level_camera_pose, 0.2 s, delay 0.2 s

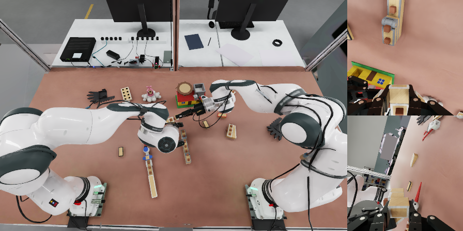R 21 859 415, -94 25 -25, 16 93 34, 32. L -11 861 358, 6 82 57, -93 25 -26, 31. Camera 1046, -1 90 44, 100 1 0
R505715354406525475516593534032 L497715340506582557407525474031

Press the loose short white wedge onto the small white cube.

R507714353407525474515592535000 L497716340506582557407525474000
